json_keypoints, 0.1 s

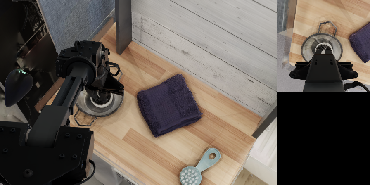R 281 155 45, 0 -1 -100, 33 -95 1, 12. Camera 61 -91 764, 34 23 -91, 57 -82 0
{"arm": {"points": [281.3, 155.7, 165.1, 275.7, 170.1, 45.0, 286.3, 139.7, 45.2]}}

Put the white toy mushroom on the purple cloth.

{"arm": {"points": [281.8, 152.4, 197.5, 278.9, 161.4, 77.5, 285.5, 142.5, 77.6]}}
